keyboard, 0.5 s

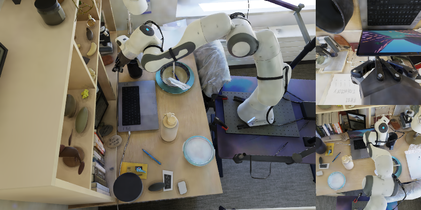R -238 981 719, -57 82 -5, 6 -2 -100, 0. Camera 1231, 1 89 45, 100 -1 0

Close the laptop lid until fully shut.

> d60 f25 w4 l4 x1
